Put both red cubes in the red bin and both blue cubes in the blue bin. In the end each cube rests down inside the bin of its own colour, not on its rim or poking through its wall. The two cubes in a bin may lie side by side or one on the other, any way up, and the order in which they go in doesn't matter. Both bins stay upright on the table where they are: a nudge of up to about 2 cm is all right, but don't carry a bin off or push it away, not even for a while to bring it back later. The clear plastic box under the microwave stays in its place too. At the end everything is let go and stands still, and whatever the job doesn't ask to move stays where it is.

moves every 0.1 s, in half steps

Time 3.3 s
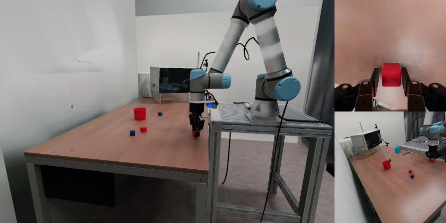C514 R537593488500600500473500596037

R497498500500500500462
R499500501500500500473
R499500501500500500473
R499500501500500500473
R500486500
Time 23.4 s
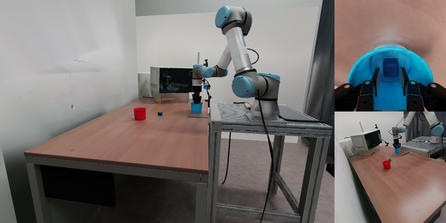C514 R557586629500600500478500597034

R500468500
R496434498
R492414500
R462414489500494500519
R437430477500490500519
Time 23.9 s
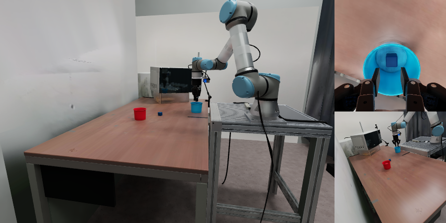C514 R554571628501600500476500597040

R395456459500476500518
R374470451501466501507
R356494443500454500500
R356506443500448500500
R355520442500444500500
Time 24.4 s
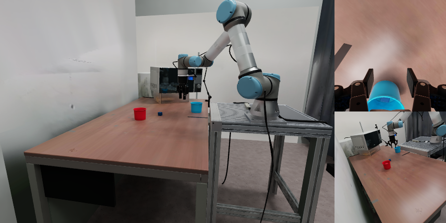C514 R525568616500600500448500585052

R357526442500444500500
R359536443500448500500
R360540442500452500500
R371550448500464500500
R383556451500474500500
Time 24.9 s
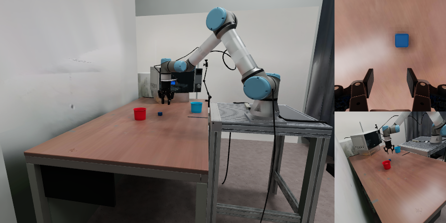C514 R494577604500600500421500561052

R420552468500488500500
R451542480500494500500
R483522494
R492510497
hold
